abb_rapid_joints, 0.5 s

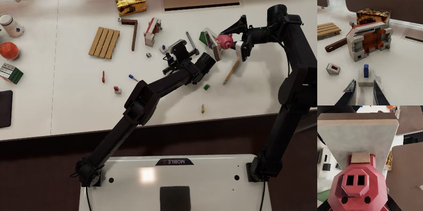R joints -7 125 107 -57 -63 -147, 482 -207 158, 21 87 -45, 40 35 85, 48. L joints -47 157 129 -30 -76 -59, 506 0 40, 79 56 -26, 58 -81 0, 24. Camera -36 55 902, 33 0 -95, -3 -100 -1
T_ROB_R: MoveAbsJ [-6.8,125.2,107.5,-57.4,-63.1,-147.3], vmax, fine, tool0;
T_ROB_R: g_MoveTo 47.9;
T_ROB_L: MoveAbsJ [-47.2,156.7,129.1,-30.2,-75.6,-58.6], vmax, fine, tool0;
T_ROB_L: g_MoveTo 24.4;

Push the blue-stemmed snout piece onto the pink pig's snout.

T_ROB_R: MoveAbsJ [-6.8,125.2,107.6,-57.4,-63.1,-147.3], vmax, fine, tool0;
T_ROB_R: g_MoveTo 5.1;
T_ROB_L: MoveAbsJ [-45.2,157.2,128.5,-23.6,-74.6,-53.2], vmax, fine, tool0;
